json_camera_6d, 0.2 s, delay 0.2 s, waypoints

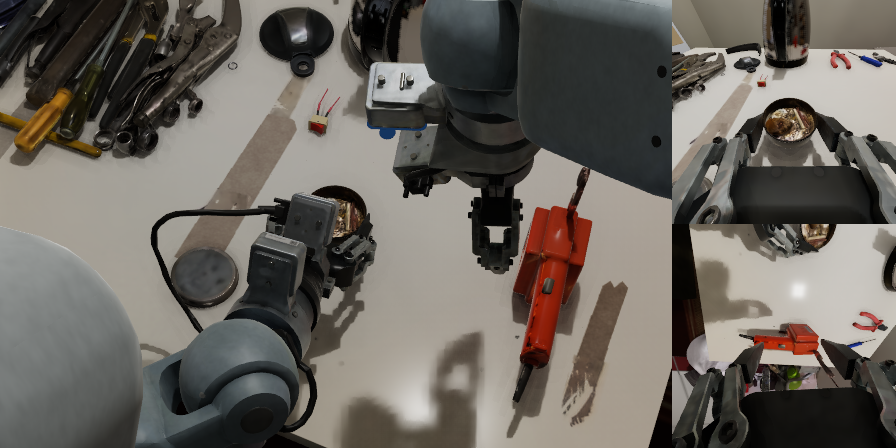R 147 4 952, 16 43 89, 13 -90 41, 81. L 0 -13 1110, 26 -47 84, 96 24 -16, 64. Camera 952, 0 -56 -83
{"right": {"position": [0.147, 0.004, 0.952], "rotation": [-0.979, -0.046, 0.201, 0.127, -0.903, 0.410], "gripper": 0.081}, "left": {"position": [0.000, -0.013, 1.110], "rotation": [0.130, -0.849, -0.512, 0.956, 0.243, -0.161], "gripper": 0.064}}

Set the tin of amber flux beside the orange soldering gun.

{"right": {"position": [0.143, 0.018, 0.920], "rotation": [-0.990, -0.062, 0.127, 0.105, -0.924, 0.368], "gripper": 0.081}, "left": {"position": [0.046, -0.003, 1.111], "rotation": [0.122, -0.852, -0.509, 0.962, 0.228, -0.152], "gripper": 0.053}}
